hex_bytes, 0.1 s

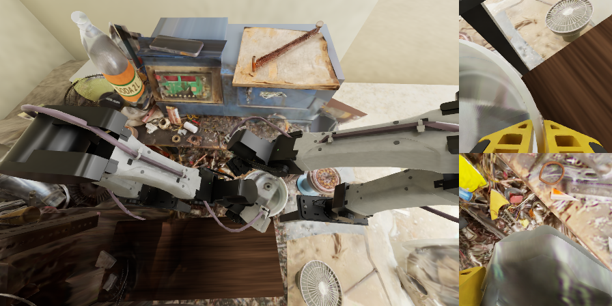R 20 511 231, -33 83 44, 75 -5 66, 72. L 64 556 45, 61 75 -25, -52 15 -84, 6. Camera 586, -3 90 44, 100 4 0

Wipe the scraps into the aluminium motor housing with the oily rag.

83386C81E7B680C85C6117A97B28378247E37BBFFF
